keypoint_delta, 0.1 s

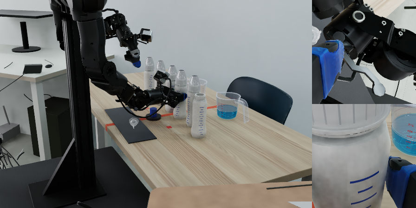R 92 412 1247, 86 7 51, 51 1 -86, 46. L -68 278 1230, 40 60 -69, -5 -74 -67, 54. Camera 508, 0 34 94, 100 0 0

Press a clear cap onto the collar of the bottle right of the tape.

R500500500510500484491500516 L500500500500497497500503503
